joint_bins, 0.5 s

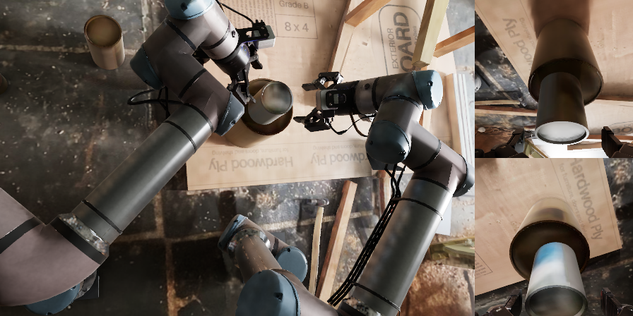R joints 56 -104 100 -79 -63 -105, 437 -292 359, 16 44 -88, -94 34 0, 87. L joints 47 -74 82 -120 -127 55, 477 -172 368, -19 -66 -73, 97 -26 -2, 88. Camera 185 97 1118, 14 -27 -95, -3 -96 27

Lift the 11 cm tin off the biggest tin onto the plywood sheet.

128 128 128 128 128 128 254 128 128 127 130 129 128 255
